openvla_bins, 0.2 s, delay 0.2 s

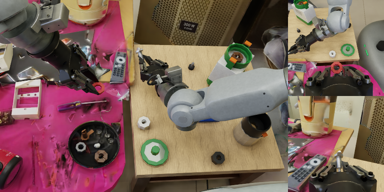R -8 -128 1038, -40 -54 74, 92 -29 28, 13. L -112 -22 736, 42 44 79, 6 86 -51, 29. Camera 869, 14 -51 -85

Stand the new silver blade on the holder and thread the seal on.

135 137 105 120 120 102 0 128 128 128 128 128 128 0
